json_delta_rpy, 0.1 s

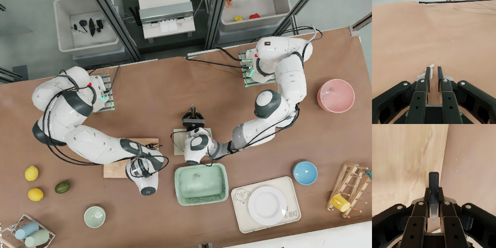R 338 -216 63, -57 0 -82, -82 2 57, 13. L 164 71 27, -85 19 -49, 22 98 0, 14. Camera 344 -4 1380, -7 1 -100, 18 98 0

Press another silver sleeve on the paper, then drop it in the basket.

{"right": {"grip": 0.00}, "left": {"position": {"x": 0.0, "y": 0.3, "z": -0.8}, "grip": 0.15}}
